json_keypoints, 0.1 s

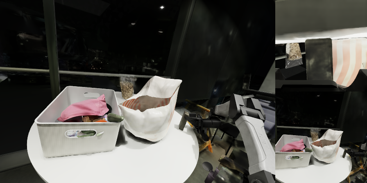R 398 -273 100, 73 63 -28, -64 77 8, 48. Camera 88 404 415, 76 -58 -30, -55 -81 18
{"arm": {"points": [311.1, -348.8, 133.3, 419.7, -299.1, 97.3, 376.6, -247.3, 102.4]}}

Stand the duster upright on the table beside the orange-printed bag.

{"arm": {"points": [317.0, -343.4, 139.7, 410.0, -279.2, 97.6, 394.3, -260.0, 99.4]}}
